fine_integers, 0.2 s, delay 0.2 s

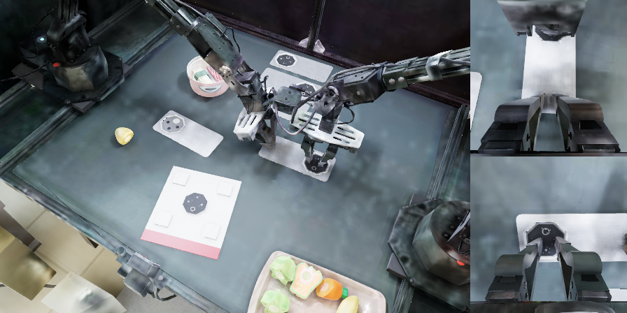R 74 -168 16, 0 2 -100, -7 100 2, 15. L 64 -60 15, 6 -48 -88, -99 -12 0, 9. Camera -434 -263 683, 51 31 -81, 52 -86 0
7425,-16850,1573,-1153,31363,242,1518,6363,-5994,1522,20618,-18317,5289,948

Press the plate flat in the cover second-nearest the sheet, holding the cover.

7372,-16741,3412,-1763,31225,258,1020,5710,-5971,4014,20539,-18771,4874,5827
